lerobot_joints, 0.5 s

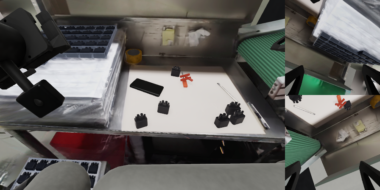R joints 47 69 127 -141 27 -40 -87, 320 -259 345, 78 -1 -63, 33 86 39, 87. L joints 46 70 128 -143 28 -37 -87, 322 249 346, 78 0 -63, -32 86 -40, 90. Torso joints 560. Base. Camera 62 59 496, 70 -1 -71, -1 -100 0
{"right_j1.pos": 46.8, "right_j2.pos": 69.0, "right_j3.pos": 127.3, "right_j4.pos": -141.4, "right_j5.pos": 26.8, "right_j6.pos": -39.8, "right_j7.pos": -87.0, "right_grip.pos": 97, "left_j1.pos": 46.2, "left_j2.pos": 69.9, "left_j3.pos": 127.5, "left_j4.pos": -142.5, "left_j5.pos": 27.9, "left_j6.pos": -37.3, "left_j7.pos": -86.8, "left_grip.pos": 99, "t1.pos": 560.0, "forward.pos": 0.0, "left.pos": 0.0, "turn_left.pos": 0.0}

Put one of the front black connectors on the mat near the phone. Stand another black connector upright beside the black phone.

{"right_j1.pos": 46.8, "right_j2.pos": 69.0, "right_j3.pos": 127.3, "right_j4.pos": -141.4, "right_j5.pos": 26.9, "right_j6.pos": -39.8, "right_j7.pos": -87.0, "right_grip.pos": 97, "left_j1.pos": 46.2, "left_j2.pos": 69.9, "left_j3.pos": 127.5, "left_j4.pos": -142.5, "left_j5.pos": 27.9, "left_j6.pos": -37.3, "left_j7.pos": -86.8, "left_grip.pos": 99, "t1.pos": 560.0, "forward.pos": 22.7, "left.pos": -7.7, "turn_left.pos": 0.4}
